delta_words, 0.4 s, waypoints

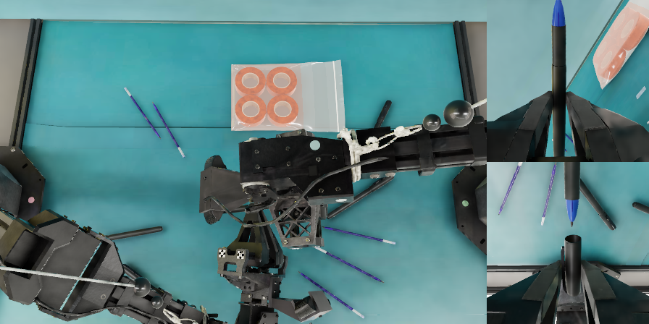R 110 640 144, 47 88 2, -3 -1 100, 12. L 22 697 135, 9 -8 99, 47 88 3, 9. Camera 801, 0 95 30, 100 0 0

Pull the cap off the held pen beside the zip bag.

R left 2 down 42 away 97 cw 1 tipleft 13 close 12 L tipaway 0 close 9
